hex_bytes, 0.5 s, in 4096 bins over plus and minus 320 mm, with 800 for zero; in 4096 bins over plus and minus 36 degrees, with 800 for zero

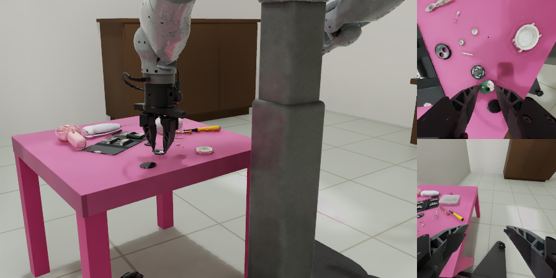R 201 158 1205, -53 61 60, 75 0 66, 79. L -125 295 961, -3 100 -1, 83 2 -55, 30. Camera 323, 0 28 96, 100 0 0

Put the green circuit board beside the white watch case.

8008008008008008000008928C282C7E68218CDBFF
